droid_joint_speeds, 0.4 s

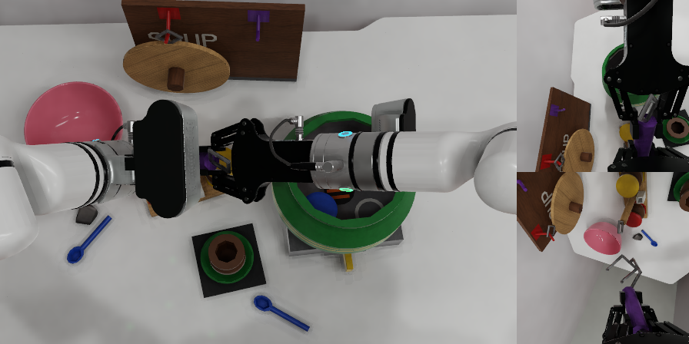R joints 44 76 -129 -99 -72 -31 -69, 352 59 318, 20 87 -46, -92 1 -38, 21. L joints -51 -69 117 116 108 71 -157, 366 85 285, 35 -37 -86, -92 1 -38, 20. Camera 99 11 1040, 31 -1 -95, -4 -100 0

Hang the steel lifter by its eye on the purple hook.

[-0.04, -0.04, 0.04, -0.03, 0.04, -0.03, -0.03, 0.49, 0.00, 0.00, 0.00, 0.00, 0.00, 0.00, 0.00, 1.00]
